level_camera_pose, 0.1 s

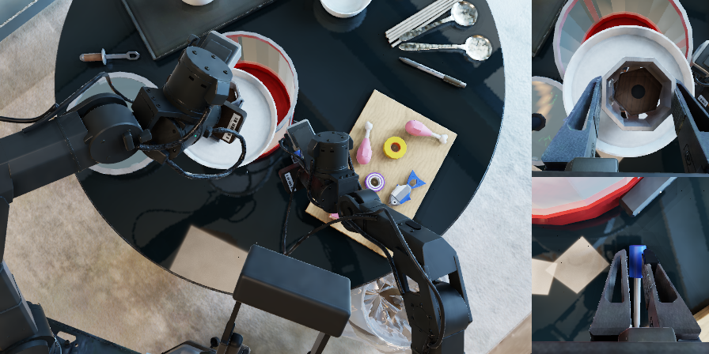R 68 945 196, -24 82 53, 91 0 41, 11. L -63 678 233, 29 80 53, 87 2 -50, 50. Camera 960, 0 99 16, 100 0 0
R517736299476582553591500541011 L484669308529580553587502450050

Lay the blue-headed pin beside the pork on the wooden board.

R517736299476582552591500541000 L486667310531577555587500451025
